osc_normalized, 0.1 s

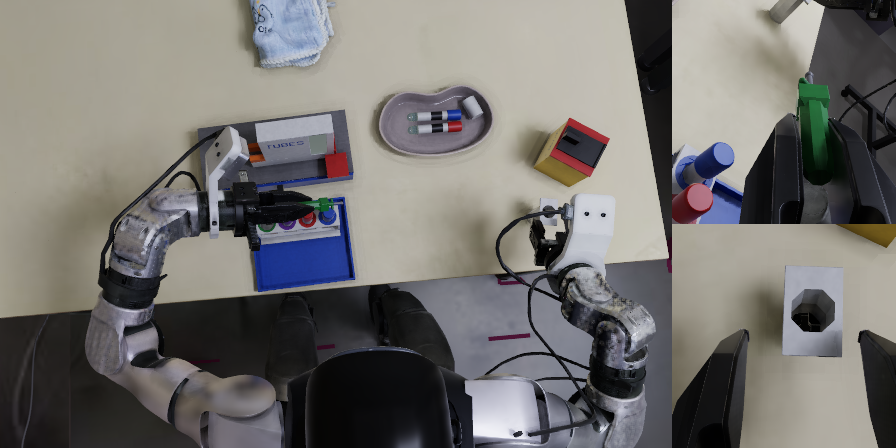R 219 -284 80, 69 -8 -72, -13 -99 -1, 41. L 255 62 176, 3 -96 -28, -79 -19 58, 11. Camera 114 31 921, 15 -1 -99, -7 -100 0

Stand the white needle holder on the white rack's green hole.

[-0.016, -0.006, -0.011, -0.001, -0.004, -0.019, -0.03, 0.000, 0.000, 0.000, 0.000, 0.000, 0.000, 1.00]
